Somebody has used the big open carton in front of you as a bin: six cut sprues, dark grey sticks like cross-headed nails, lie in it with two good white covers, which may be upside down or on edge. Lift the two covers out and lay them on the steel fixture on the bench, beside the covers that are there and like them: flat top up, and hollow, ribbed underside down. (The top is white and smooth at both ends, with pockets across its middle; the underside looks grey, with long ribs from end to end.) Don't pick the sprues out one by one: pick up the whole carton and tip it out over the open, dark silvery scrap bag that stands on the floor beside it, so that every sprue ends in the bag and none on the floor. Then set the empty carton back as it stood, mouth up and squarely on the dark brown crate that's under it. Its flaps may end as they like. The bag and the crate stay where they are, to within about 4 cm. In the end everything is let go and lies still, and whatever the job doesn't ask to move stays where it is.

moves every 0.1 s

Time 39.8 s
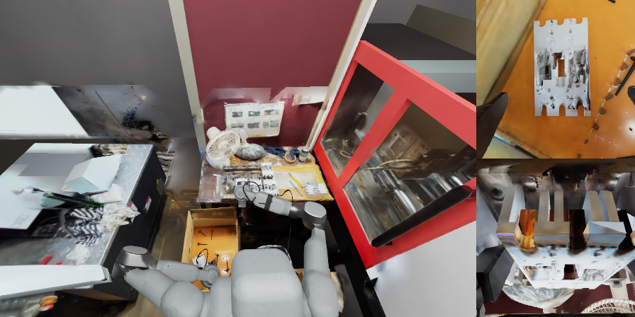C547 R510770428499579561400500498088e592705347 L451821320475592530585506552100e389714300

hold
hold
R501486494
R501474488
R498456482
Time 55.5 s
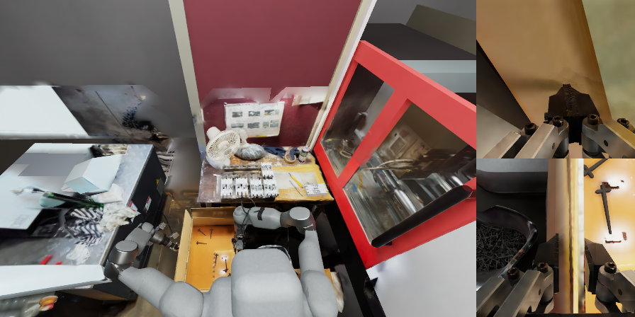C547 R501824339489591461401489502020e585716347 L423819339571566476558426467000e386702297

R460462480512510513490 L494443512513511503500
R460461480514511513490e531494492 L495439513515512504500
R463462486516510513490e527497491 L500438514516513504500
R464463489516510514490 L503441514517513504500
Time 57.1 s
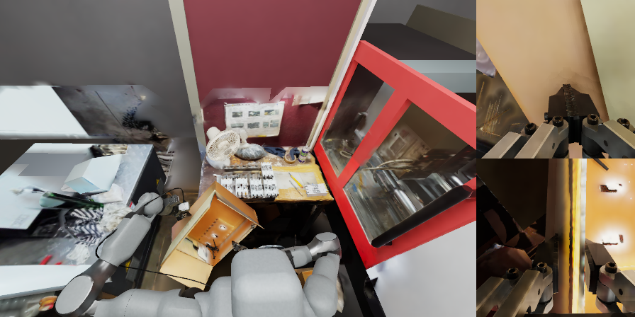C547 R499798352461567564424438519021e617737321 L438752373537589526530515406000e378684269

R529471534519505507490 L569487506511512499500
R534472534518504506490 L570493503509511498500
R538473532517502504490e537491457 L569501499507509498500
R539473529516501503490e536489454 L568505496506508497500
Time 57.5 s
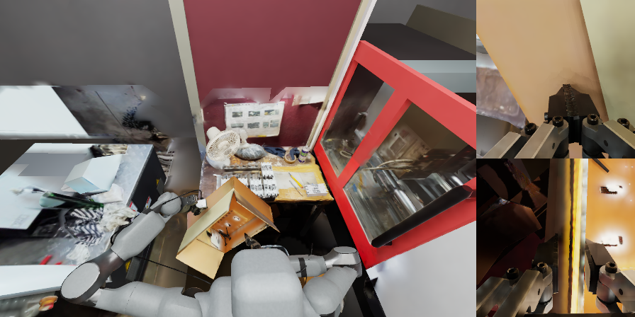C547 R519797364466555577426435514021e633735305 L461747381540583538522532408000e380679278

R540473527514500501490 L566509493505507496500
R541474526514499500490 L564512491504506495500
R541475523513497499490e526474461 L563516487503505493500
R541476520512496497490e523475460 L562518485502505492500
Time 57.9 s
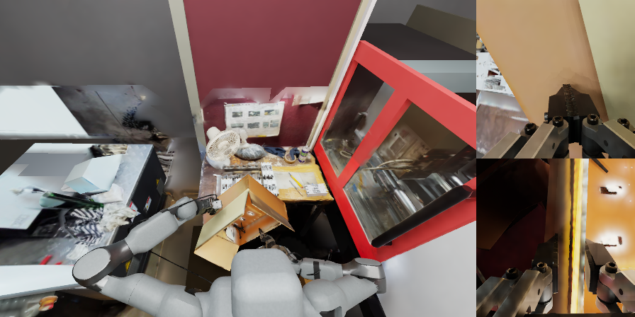C547 R543797371471548583422438509021e646725289 L482749386546576547523541412000e383678288

R541475518512496496490 L560521482502505491500
R541475517513496495490 L559522480503504490500
R540477515513495493490 L557527477503503488500
R539478513513494491490 L557530475503503487500
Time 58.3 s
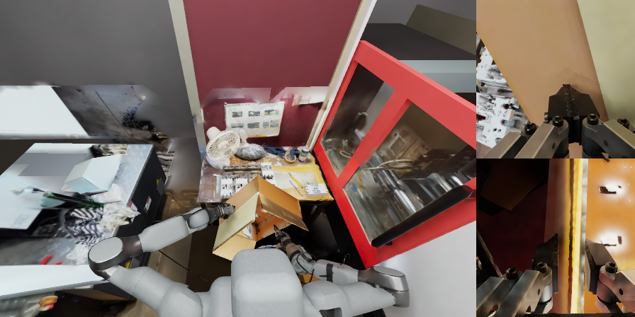C547 R568796377477543587414449502021e653712278 L501755386555563555529547417000e386682298

R537480509513494488490 L555536471505504484500
R534482506514494487490 L553540468506504482500e512544524
R523485504515493487490e502493488 L544545466506503482500e513551521
R514485503516493487490 L540544467508503482500
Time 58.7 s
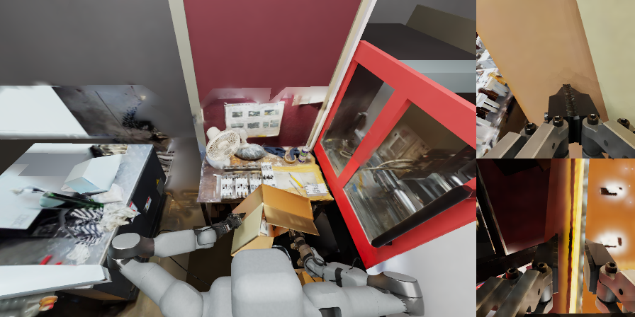C547 R591795380484533593405471494021e655705272 L516768382566539564541552425000e390698306

R502485503516493488490 L531542471509503483500
R493487502516493489490 L525542473509504484500
R483490501515493491490 L519536478509504487500
R479491500514494493490 L516531481509504488500
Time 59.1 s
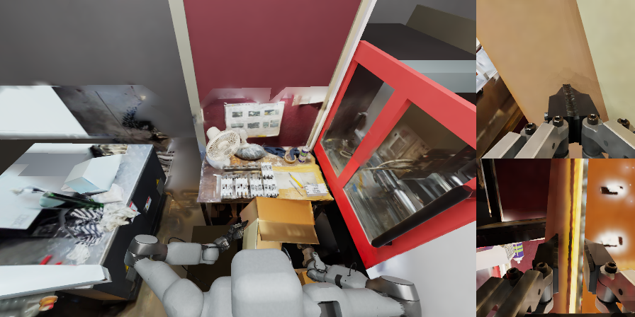C547 R598794381487518598401492489020e654711269 L520783378571515569552555435000e397716311

R475491499514494495490 L515524484510504489500e519544501
R474493499513494495490 L514522485510504491500e520542498
R471495498512494496490 L513517488510503491500
R470496498512493496490 L513513491511503491500
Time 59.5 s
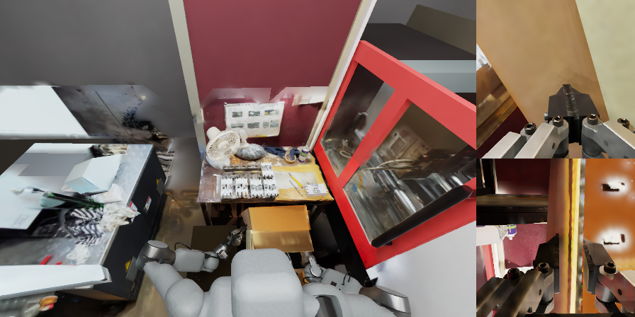C547 R597793382487502599401504487019e650725262 L519794376570497571559559444000e404732311

R469498498511493496490 L512513492511504492500
R467499498511493495490 L511513493511504492500
R467499497510493496490 L510509494509503493500
R469501496507493497490e476532477 L512506494507503495500
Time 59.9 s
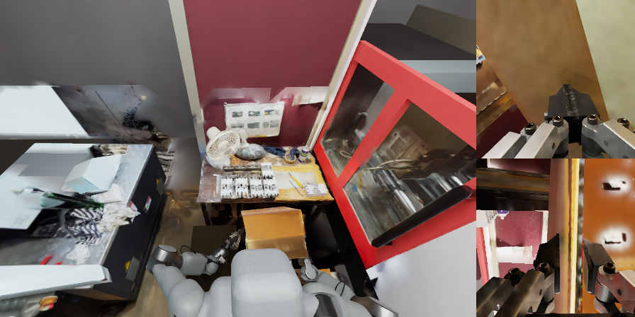C547 R594793383486489598402513487019e643738254 L516801376569482571564561453000e411742310

R473500495504494499490 L516498494505504497500
R476500494501494500490 L518493494503505498500
R476499494500493500490 L519489494502505497500
R475499494500493500490 L518489494501504497500
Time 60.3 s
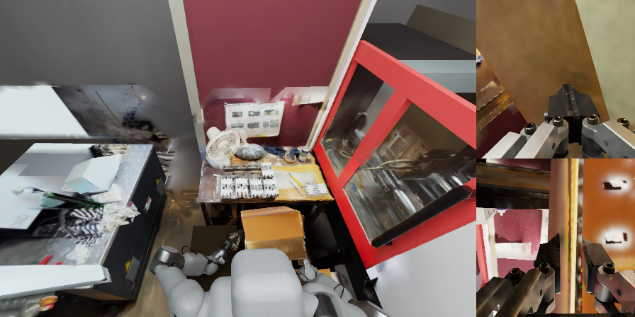C547 R593793383486487598402514488018e641742251 L515803376569480570564562454000e413745309

R475499494500494500490 L518489494501504498500
R475499494500494500490 L517489494501504498500
R475499494500493501490 L517489494501504498500
R474499494501493501490 L517489494501504498500
